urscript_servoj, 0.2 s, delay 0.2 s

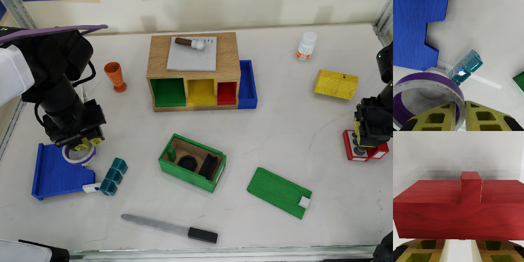R joints -10 99 63 -53 0 88, 299 -356 41, 2 1 -100, -99 13 -2, 17. L joints -11 85 71 -75 0 -35, 246 253 141, 1 0 -100, 42 -91 0, 6. Camera -41 14 619, 54 4 -84, -1 -100 -5
servoj([-0.1678, 1.7350, 1.1053, -0.9191, -0.0031, 1.5405]) # right
rq_move(209) # right
servoj([-0.1969, 1.4820, 1.2326, -1.3091, 0.0024, -0.6180]) # left
rq_move(238) # left

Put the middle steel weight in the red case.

servoj([-0.1374, 1.6713, 1.2131, -1.0840, -0.0031, 1.5702]) # right
rq_move(212) # right
rq_move(255) # left
